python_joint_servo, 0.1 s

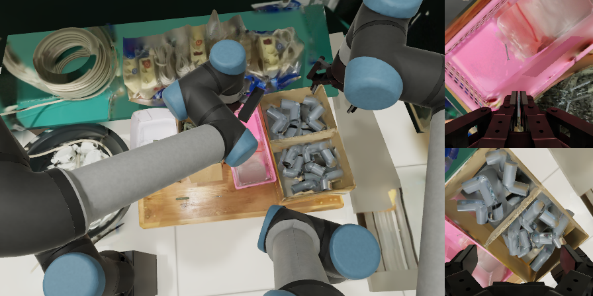R joints -203 -116 115 -89 -90 17, 335 -309 306, -1 0 -100, -65 -76 1, 85. L joints -238 -76 108 -122 -90 68, 398 -71 129, 0 0 -100, -81 59 0, 3. Camera -9 -24 933, 37 -2 -93, -10 -99 -1
right.servo_j([-3.551, -2.016, 2.009, -1.552, -1.572, 0.301])
right.gripper.move(0.085)
left.servo_j([-4.150, -1.332, 1.885, -2.124, -1.572, 1.189])
left.gripper.move(0.003)

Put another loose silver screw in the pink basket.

left.servo_j([-4.191, -1.296, 1.846, -2.121, -1.572, 1.111])
left.gripper.move(0.000)
